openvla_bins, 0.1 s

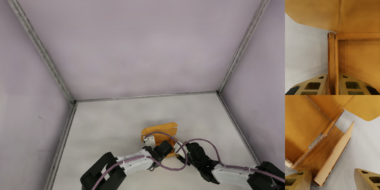R 227 311 855, -25 -7 97, 56 -82 9, 48. L 40 326 853, -9 16 98, 98 -17 12, 9. Camera 884, -3 -68 -73

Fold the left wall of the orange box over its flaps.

130 128 128 125 126 142 148 128 128 128 128 128 128 19
